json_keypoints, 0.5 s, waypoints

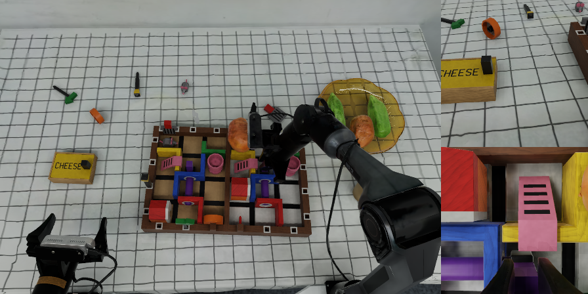R 312 -136 82, -1 31 -95, 100 -6 -3, 15. L 172 281 132, 93 -8 -37, -11 -99 -5, 102. Camera 0 -2 866, 42 -3 -91, -4 -100 2
{"right": {"points": [313.4, -173.3, 195.9, 294.7, -134.7, 82.5, 329.3, -136.7, 81.4]}, "left": {"points": [60.5, 290.8, 176.2, 165.2, 220.8, 128.9, 178.2, 341.5, 135.3]}}

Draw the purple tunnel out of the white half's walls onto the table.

{"right": {"points": [334.1, -175.7, 194.0, 326.0, -137.5, 80.0, 345.9, -139.0, 79.9]}, "left": {"points": [60.5, 290.8, 176.2, 165.2, 220.8, 129.0, 178.3, 341.5, 135.4]}}
